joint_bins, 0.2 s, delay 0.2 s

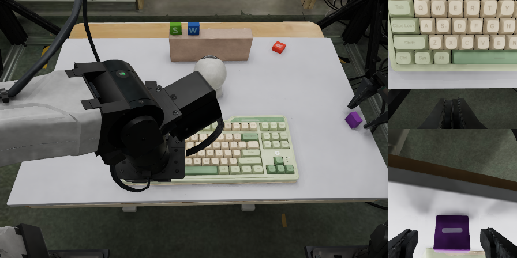R joints -26 125 91 -76 -22 45, 324 -375 30, -11 48 -87, -96 -26 -2, 51. L joints -58 80 58 -62 -10 -58, 156 93 100, 20 0 -98, 0 -100 0, 0. Camera -47 36 550, 54 -2 -84, -2 -100 1

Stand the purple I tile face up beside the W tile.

128 129 130 127 128 127 158 128 128 128 128 128 128 0
